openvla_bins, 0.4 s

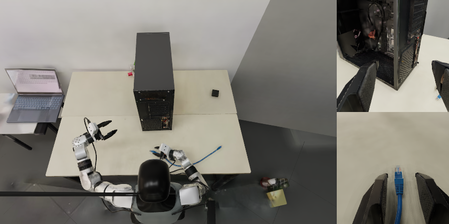R -78 236 1181, -88 -7 46, 32 -82 48, 31. L -286 75 1000, 81 -46 37, 59 70 -42, 58. Camera 1160, 2 -51 -86

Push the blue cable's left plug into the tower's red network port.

124 130 134 128 128 128 99 128 128 128 128 128 128 181
